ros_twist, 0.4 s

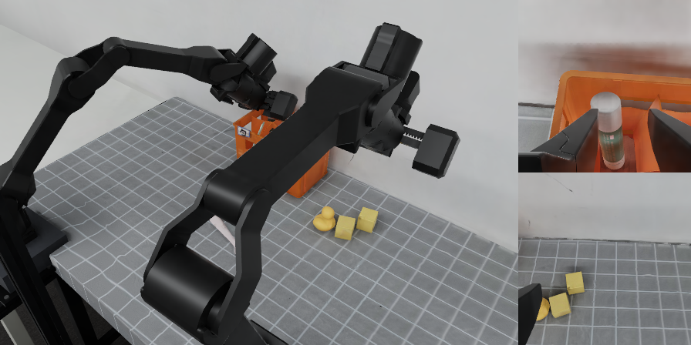R 352 -306 319, 75 -2 -66, 0 -100 3, 86. L 560 71 142, 72 -1 -69, 2 -100 4, 27. Camera -232 -491 737, 62 47 -63, 60 -80 0

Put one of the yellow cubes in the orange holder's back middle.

right_twist: {linear: {x: 0.123, y: 0.062, z: -0.232}, angular: {x: 0.01, y: 0.22, z: 0.16}}
right_gripper: {position: 0.072}
left_twist: {linear: {x: -0.125, y: 0.192, z: 0.092}, angular: {x: 0.02, y: 0.02, z: -0.03}}
left_gripper: {position: 0.037}
